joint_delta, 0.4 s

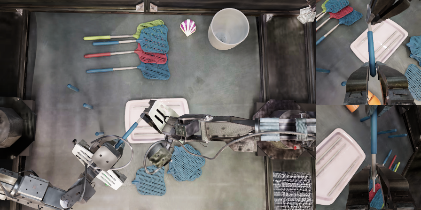R joints 0 0 26 -21 25 -38, 33 1 159, 15 63 -76, 52 60 61, 7. L joints -28 3 25 53 62 -104, -43 74 156, 53 -48 -70, -66 -75 1, 11. Camera 0 -9 854, 10 -4 -99, 1 -100 4

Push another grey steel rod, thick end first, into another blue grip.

R522504501439490556493 L499500502500500499489
